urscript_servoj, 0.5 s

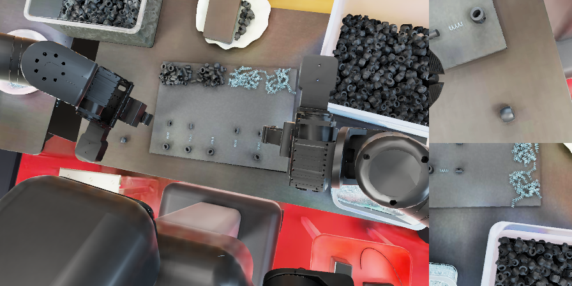R joints 49 -101 -50 -149 -164 24 -75, 271 -214 181, 20 2 -98, 6 -100 -1, 94. L joints -121 43 -143 -132 -23 -17 -50, 266 159 49, 0 0 -100, 27 96 0, 8. Camera 181 -170 850, 7 18 -98, 19 -97 -16
servoj([0.8543, -1.7577, -0.8728, -2.6005, -2.8599, 0.4225, -1.3016]) # right
rq_move(0) # right
servoj([-2.1077, 0.7419, -2.4989, -2.2967, -0.4071, -0.3043, -0.8648]) # left
rq_move(234) # left

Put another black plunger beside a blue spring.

servoj([-2.0402, 0.6903, -2.4197, -2.2924, -0.3320, -0.2103, -0.9190]) # left
rq_move(255) # left
